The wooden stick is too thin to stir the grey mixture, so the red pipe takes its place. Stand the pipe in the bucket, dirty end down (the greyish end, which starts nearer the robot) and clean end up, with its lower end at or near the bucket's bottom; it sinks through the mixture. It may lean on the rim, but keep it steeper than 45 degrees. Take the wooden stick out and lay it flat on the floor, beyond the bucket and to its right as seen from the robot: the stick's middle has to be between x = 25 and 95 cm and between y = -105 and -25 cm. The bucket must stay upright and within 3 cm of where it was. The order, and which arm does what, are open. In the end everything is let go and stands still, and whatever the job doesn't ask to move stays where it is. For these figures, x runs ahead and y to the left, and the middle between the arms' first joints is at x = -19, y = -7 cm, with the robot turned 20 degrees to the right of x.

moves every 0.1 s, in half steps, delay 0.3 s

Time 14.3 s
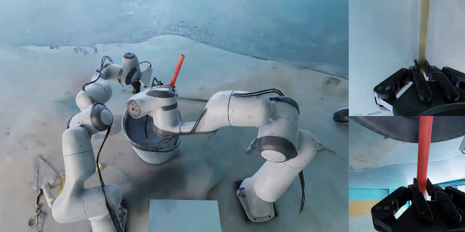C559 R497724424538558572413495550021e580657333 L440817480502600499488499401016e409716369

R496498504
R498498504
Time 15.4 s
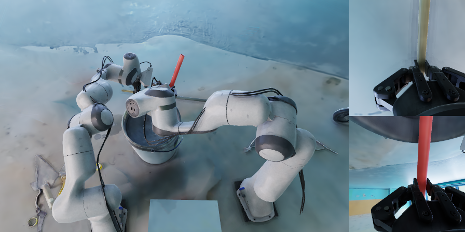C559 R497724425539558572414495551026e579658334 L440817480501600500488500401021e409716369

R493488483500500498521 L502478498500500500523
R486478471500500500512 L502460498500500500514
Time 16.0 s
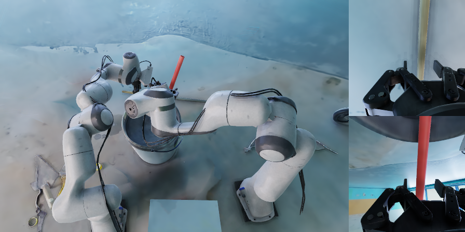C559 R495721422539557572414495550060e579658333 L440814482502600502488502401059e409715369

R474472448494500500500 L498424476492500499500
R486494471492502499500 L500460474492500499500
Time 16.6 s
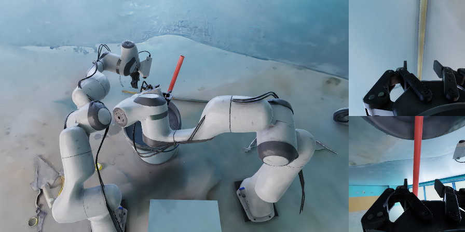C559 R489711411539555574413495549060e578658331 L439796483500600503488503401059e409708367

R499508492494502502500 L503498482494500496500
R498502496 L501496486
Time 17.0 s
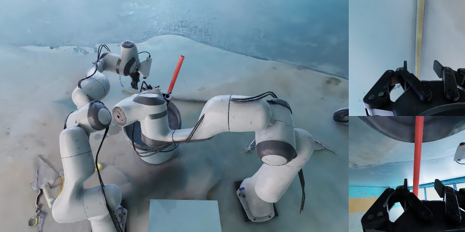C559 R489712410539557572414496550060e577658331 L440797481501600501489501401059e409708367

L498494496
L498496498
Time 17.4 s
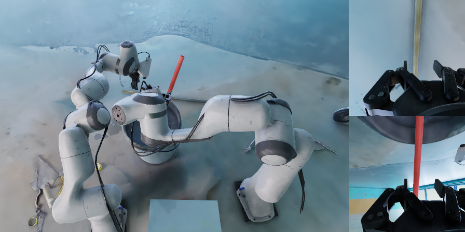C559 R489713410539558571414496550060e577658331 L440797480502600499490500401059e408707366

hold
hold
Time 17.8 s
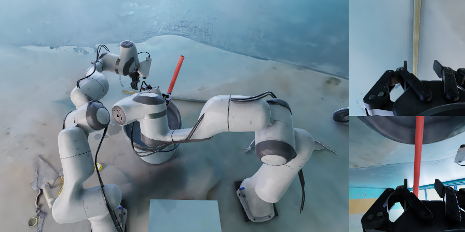C559 R489713410539558571414496550060e577658331 L439796480502600499489500401059e408706366

hold
hold
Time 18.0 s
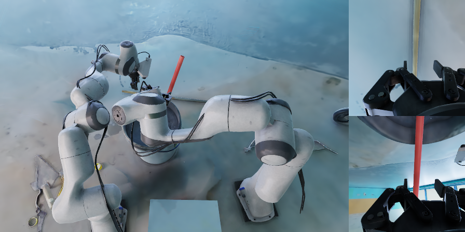C559 R489713410539558571414496550060e577658331 L439796480502600499489499401059e408706366

hold
hold
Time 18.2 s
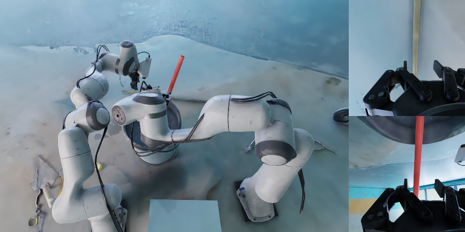C559 R489713410539558571414496550060e577658331 L439796480502600499489499401059e408706366

hold
hold
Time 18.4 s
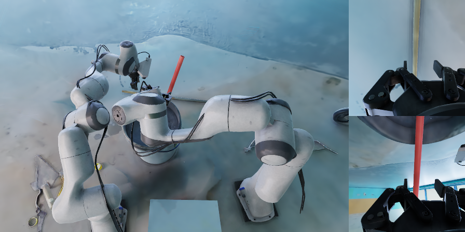C559 R489713410539558571414496550060e577658331 L439796480502600499489499401059e408706366

hold
hold
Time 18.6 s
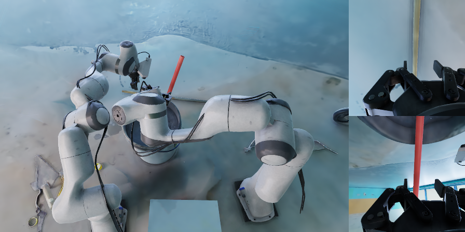C559 R489713410539558571414496550060e577658331 L439796480502600499489499401059e408706366

hold
hold
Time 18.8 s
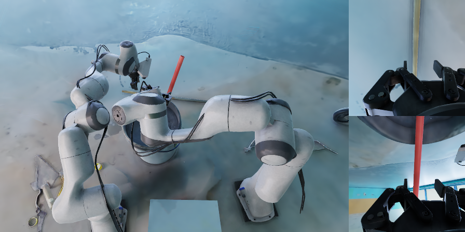C559 R489713410539558571414496550060e577658331 L439796480502600499489499401059e408706366

hold
hold
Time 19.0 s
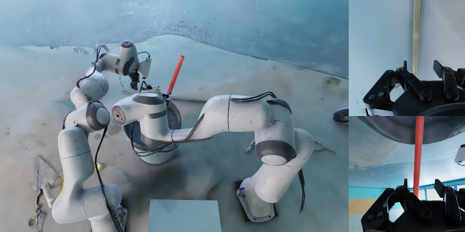C559 R489713410539558571414496550060e577658331 L439796480502600499489499401059e408706366

done
